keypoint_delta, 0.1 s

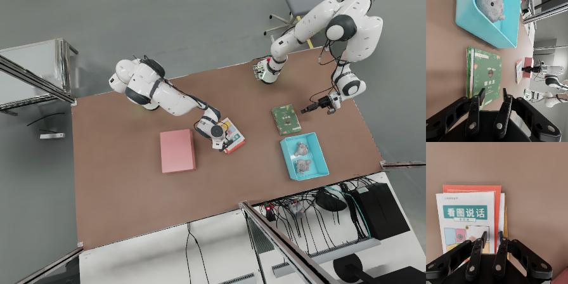R 59 1131 253, 10 99 8, -78 13 -61, 34. L 690 1041 456, -78 57 -26, -54 -82 -19, 46. Camera 1167, 0 98 20, 100 0 0

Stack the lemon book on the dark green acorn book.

R504499503505499502497500498 L407503501508503483501496486
